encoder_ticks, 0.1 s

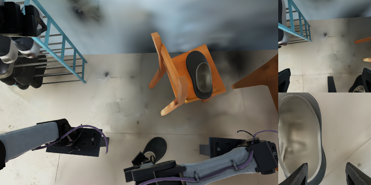R joints 108 173 82 10 11 -35, -91 61 128, 13 22 -97, 59 77 25, 47. L joints 13 75 92 -80 5 11, 275 356 742, 46 1 -89, 1 -100 -1, 90. Camera 3 3 1079, 29 10 -95, 8 -99 -8
3282,4011,2983,2162,2174,1648,47,2191,2899,3092,1139,2107,2169,90

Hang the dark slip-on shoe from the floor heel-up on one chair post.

3287,4043,3006,2155,2172,1642,46,2191,2899,3092,1139,2107,2169,90
